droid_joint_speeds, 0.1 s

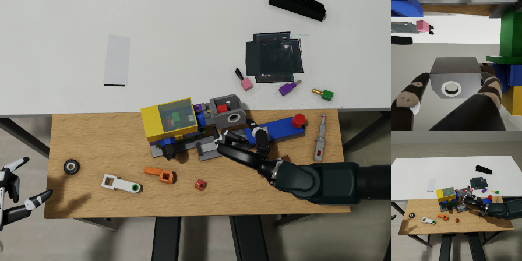R joints -75 -43 107 -14 -113 20 17, 471 -38 116, 92 23 -32, -24 97 0, 69, tips 11 53 189, 28 137 188, 7 87 132, -14 98 127, -34 112 121. L joints 12 38 26 -21 0 -18 -4, 324 350 228, 57 -82 0, 70 48 53, 67, tips 8 85 191, -3 153 195, 15 94 146, 37 102 140, 57 114 131. Camera 180 39 1017, 29 0 -96, 1 -100 0

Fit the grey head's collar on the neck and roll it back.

[0.41, 0.09, -0.13, 0.26, -0.82, 0.18, 0.23, 0.76, 0.000, 0.000, 0.000, 0.000, 0.000, 0.000, 0.000, 0.000, 0.000, 0.000, 0.000, 0.000, 0.000, 0.000, 0.000, 0.00, 0.00, 0.00, 0.00, 0.00, 0.00, 0.00, 0.29, 0.000, 0.000, 0.000, 0.000, 0.000, 0.000, 0.000, 0.000, 0.000, 0.000, 0.000, 0.000, 0.000, 0.000, 0.000]
